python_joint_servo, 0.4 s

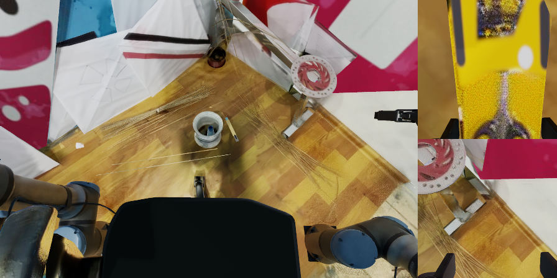R joints -74 -55 -110 -77 83 14, 382 -544 425, 49 -2 -87, -1 -100 1, 88. L joints 4 -91 -144 -33 89 179, 111 820 5, 0 0 -100, -100 -8 0, 86. Camera 73 3 986, 37 1 -93, 1 -100 0
right.servo_j([-1.292, -0.965, -1.928, -1.347, 1.441, 0.247])
right.gripper.move(0.088)
left.servo_j([0.071, -1.592, -2.518, -0.576, 1.557, 3.126])
left.gripper.move(0.086)

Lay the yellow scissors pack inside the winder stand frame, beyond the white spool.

left.servo_j([0.057, -1.573, -2.535, -0.578, 1.558, 3.112])
left.gripper.move(0.071)
